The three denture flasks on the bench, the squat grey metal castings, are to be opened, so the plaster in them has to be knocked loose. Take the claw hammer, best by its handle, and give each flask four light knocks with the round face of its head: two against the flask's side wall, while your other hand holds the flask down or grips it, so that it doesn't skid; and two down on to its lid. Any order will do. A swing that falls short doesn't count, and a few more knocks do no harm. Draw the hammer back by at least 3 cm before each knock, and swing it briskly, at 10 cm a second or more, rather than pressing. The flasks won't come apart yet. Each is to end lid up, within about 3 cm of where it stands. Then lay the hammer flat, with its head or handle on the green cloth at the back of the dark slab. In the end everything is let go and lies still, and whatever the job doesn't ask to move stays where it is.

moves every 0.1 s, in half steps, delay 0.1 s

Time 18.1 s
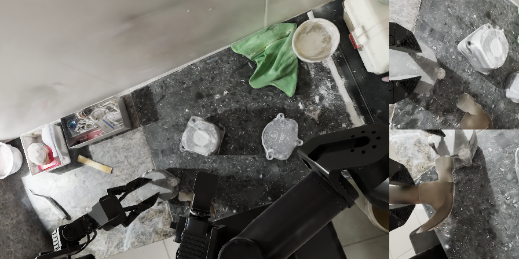C577 R454691197476596484595520477028e544624238 L425698219551580532552501415037e421626120

R505554483499506497490 L496516492
R504554487 L496516492
R504554487499504497490 L496516492
R505554491e513522464 L496516492
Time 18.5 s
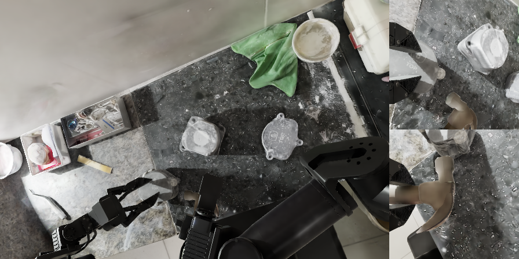C577 R454701196475596485594520473028e545627234 L425698219551580532552501415037e421626120

R507554492e516522463 L496516492
R489534496499488497490 L496516492
R467512504499474497490 L496516492
R447496515499468502490 L496516492
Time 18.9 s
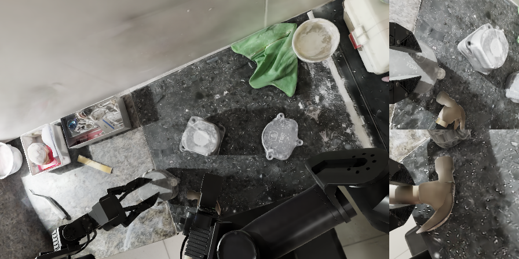C577 R453710194478596483596519479028e545629230 L425698219551580532552501415037e421626120

R447498523502468501490 L496516492
R488500513503494499490e494504492 L496516492
R514492502503522503490e538526468 L500516487
R537496482497532503490 L502516486
